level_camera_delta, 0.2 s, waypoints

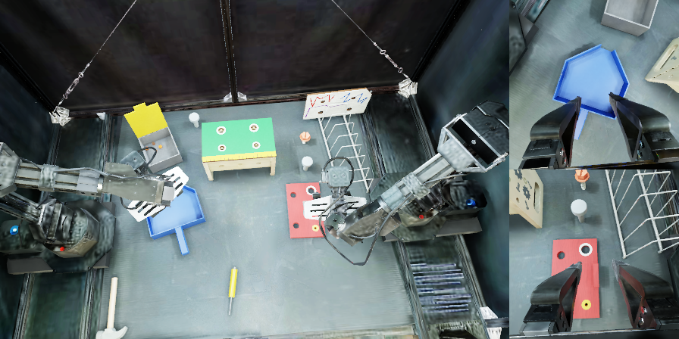R 180 881 336, -4 72 69, 100 0 5, 40. L -252 845 313, -23 92 32, 72 -6 69, 37. Camera 983, -1 91 42, 100 2 0

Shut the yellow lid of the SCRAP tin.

R500515485509500500501 L490480530498485495502
